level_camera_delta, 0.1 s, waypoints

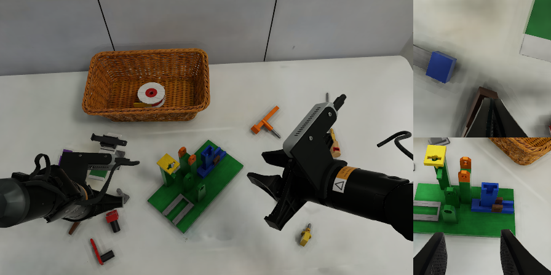R 90 471 230, -64 59 49, 58 -5 81, 37. L -250 657 231, -14 96 24, 99 12 8, 0. Camera 684, 0 85 52, 100 0 0

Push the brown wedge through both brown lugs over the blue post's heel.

R500500500500500500499 L504501499499499500500
